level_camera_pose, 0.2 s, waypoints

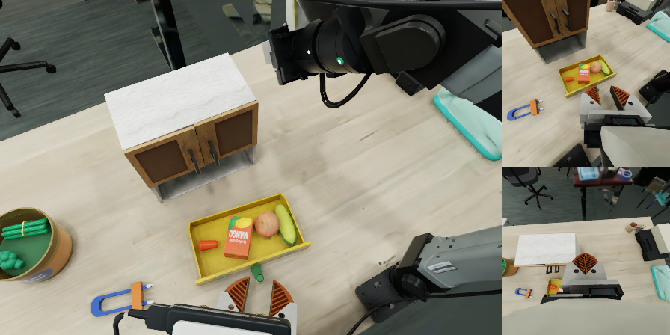R 46 333 369, -30 67 68, 92 0 40, 0. L 14 550 54, 15 58 80, 99 -5 -15, 37. Camera 659, 0 89 46, 100 0 0
R512583342470567568592500540000 L503637264515558580599495485037

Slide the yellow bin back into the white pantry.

L505647261520556580598496479039
